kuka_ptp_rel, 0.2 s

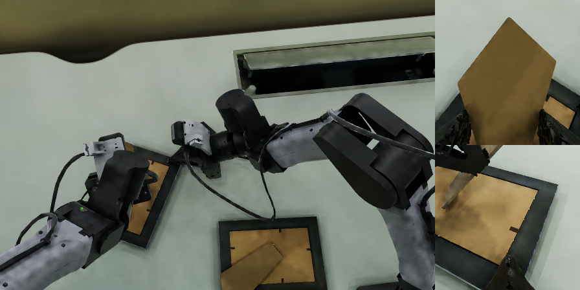R joints 39 129 65 27 -44 -27, 324 96 25, 3 90 -44, 100 -3 0, 0. L joints -34 75 28 -3 -25 -34, 294 191 66, 71 1 -71, 11 -99 9, 51. Camera -44 51 855, 43 -5 -90, -12 -99 0

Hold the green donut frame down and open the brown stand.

L: PTP_REL {A1 -0.05, A2 0.05, A3 0.03, A4 -0.01, A5 0.14, A6 -0.19}
L: GRIP(46.7)
